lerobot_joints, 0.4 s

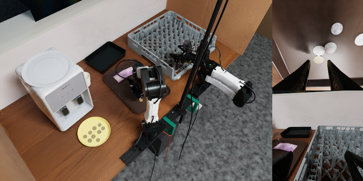R joints -1 1 1 -5 -8 1, 242 -233 188, 99 11 -8, 11 -99 -2, 93. L joints -34 94 49 -44 2 -25, 222 104 36, 3 -4 -100, -15 -99 3, 32. Camera -302 672 1134, 42 -42 -80, -70 -71 1
{"right_j1.pos": -0.8, "right_j2.pos": 1.0, "right_j3.pos": 0.9, "right_j4.pos": -4.6, "right_j5.pos": -7.9, "right_j6.pos": 1.0, "right_grip.pos": 100, "left_j1.pos": -33.8, "left_j2.pos": 94.0, "left_j3.pos": 49.1, "left_j4.pos": -43.6, "left_j5.pos": 1.7, "left_j6.pos": -24.5, "left_grip.pos": 34}

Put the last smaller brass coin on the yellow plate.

{"right_j1.pos": -0.8, "right_j2.pos": 1.0, "right_j3.pos": 0.9, "right_j4.pos": -4.6, "right_j5.pos": -7.9, "right_j6.pos": 1.0, "right_grip.pos": 100, "left_j1.pos": -34.8, "left_j2.pos": 93.8, "left_j3.pos": 49.1, "left_j4.pos": -43.2, "left_j5.pos": 1.1, "left_j6.pos": -25.4, "left_grip.pos": 33}
